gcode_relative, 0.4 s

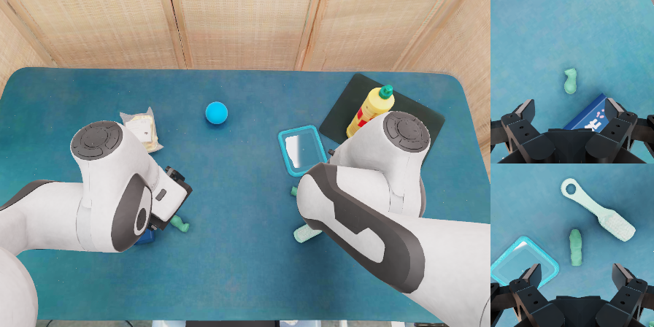R 516 -167 122, 5 13 -99, -92 38 0, 85. L 431 185 123, -5 -9 -99, -88 47 1, 85. Camera 274 8 857, 36 1 -93, 8 -100 2

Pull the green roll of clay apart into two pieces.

T1 G91 G1 X0.0 Y0.0 Z0.0 A0.0 B0.0 C0.0 S85.0
T2 G91 G1 X-0.2 Y0.0 Z0.4 A0.0 B0.0 C0.0 S85.0
